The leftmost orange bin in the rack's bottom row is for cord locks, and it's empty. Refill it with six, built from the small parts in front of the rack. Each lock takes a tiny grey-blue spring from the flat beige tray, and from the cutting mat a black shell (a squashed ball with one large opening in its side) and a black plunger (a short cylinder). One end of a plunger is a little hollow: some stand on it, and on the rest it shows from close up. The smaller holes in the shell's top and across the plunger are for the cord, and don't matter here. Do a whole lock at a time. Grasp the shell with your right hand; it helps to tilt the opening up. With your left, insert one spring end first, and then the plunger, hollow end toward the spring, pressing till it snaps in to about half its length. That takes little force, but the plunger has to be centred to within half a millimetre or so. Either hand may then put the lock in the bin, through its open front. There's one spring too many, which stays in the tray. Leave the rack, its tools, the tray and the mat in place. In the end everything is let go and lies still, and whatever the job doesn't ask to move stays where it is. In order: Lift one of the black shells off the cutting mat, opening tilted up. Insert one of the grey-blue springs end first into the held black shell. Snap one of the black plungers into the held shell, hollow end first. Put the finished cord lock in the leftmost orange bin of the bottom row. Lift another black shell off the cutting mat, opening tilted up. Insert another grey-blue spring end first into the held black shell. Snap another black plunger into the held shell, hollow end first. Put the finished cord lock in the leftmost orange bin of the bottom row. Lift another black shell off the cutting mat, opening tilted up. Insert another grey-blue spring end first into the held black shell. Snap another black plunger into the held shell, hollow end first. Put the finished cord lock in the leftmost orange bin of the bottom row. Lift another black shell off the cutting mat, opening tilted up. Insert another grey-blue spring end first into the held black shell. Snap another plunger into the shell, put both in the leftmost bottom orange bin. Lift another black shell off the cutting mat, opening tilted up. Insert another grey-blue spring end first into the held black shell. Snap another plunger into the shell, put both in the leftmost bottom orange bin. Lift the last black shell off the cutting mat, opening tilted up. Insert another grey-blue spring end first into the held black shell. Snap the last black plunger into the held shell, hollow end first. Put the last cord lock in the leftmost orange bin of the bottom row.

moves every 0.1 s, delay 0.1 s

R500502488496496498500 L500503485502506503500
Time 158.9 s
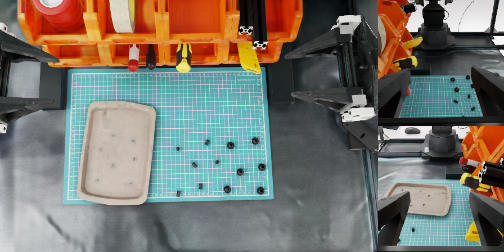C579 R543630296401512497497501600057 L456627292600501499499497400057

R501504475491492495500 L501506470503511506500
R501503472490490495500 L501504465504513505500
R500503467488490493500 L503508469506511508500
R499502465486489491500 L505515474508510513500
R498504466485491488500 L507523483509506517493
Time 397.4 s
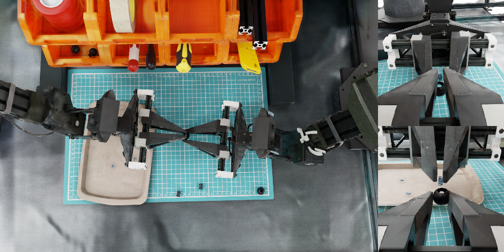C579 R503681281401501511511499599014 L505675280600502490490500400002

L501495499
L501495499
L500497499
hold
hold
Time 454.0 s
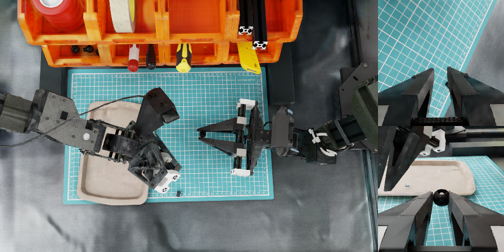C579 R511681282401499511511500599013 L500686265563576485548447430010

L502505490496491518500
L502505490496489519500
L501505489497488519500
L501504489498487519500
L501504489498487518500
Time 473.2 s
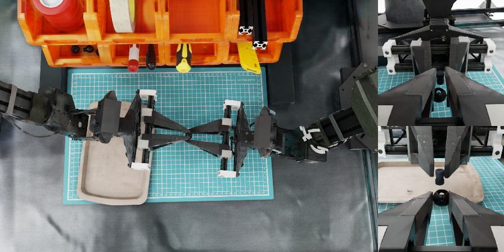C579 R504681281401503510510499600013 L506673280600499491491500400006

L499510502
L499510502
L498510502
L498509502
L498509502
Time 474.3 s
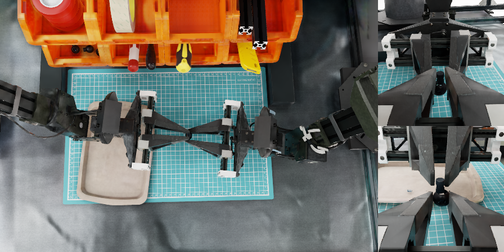C579 R504681281401503510510499600013 L506676280600500491491500400006

L499503501
L499503501
L500502501
L499502500
L500502501
hold
L499502500
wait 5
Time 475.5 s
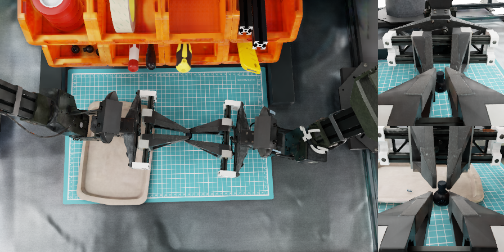C579 R504681281401503510510499600013 L506676280600501492492500400006

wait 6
L501500500
L501502499
L500504499
L500505499
L500504500
L500505500
L501505500
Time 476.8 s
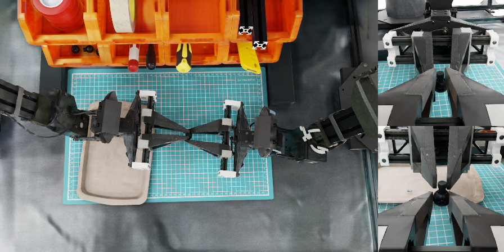C579 R504681281401503510510499600013 L506676280600500492492500400006

L501505499
L501504499
L500502499
hold
hold
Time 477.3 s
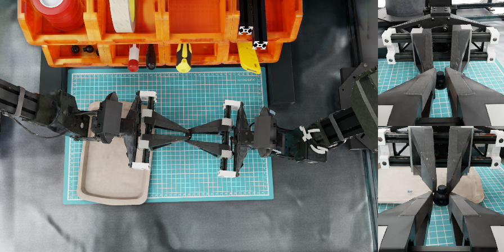C579 R504681281401503510510499600013 L506677280600500492492500400006

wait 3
R500501500500508500490
R500500500500517500490
R500500499500522500490
R500501499500523500490
R499502500500524500490 L500502499
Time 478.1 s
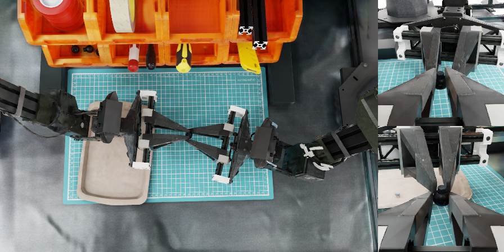C579 R504681281404503529529499596013 L506677281600500492492500400006

R500502500499524501490 L500502499
R500502500499524501490
R500500500500524501490
R500500500500524501490
R500501499500524501490
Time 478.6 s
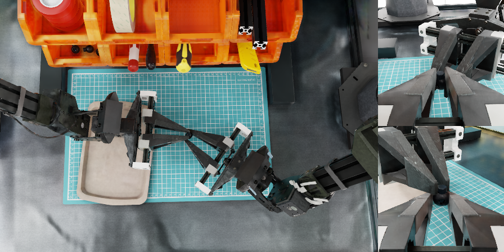C579 R504681282421503561561498579013 L506677280600500492492500400006

R499501500500515502490
R499500499500507502490
R499500498
hold
R498500498
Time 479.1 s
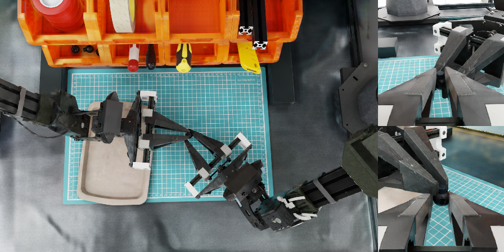C579 R505681282433503574574499567013 L506678281600500492492500400006

R499500498
hold
R499499499
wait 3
R499500499500500500515
R499500499500500500515
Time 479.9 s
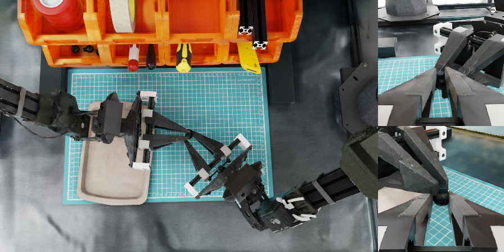C579 R504681282433502574574499567015 L506678280600500492492500400006

R499500499500499500511
hold
hold
hold
hold
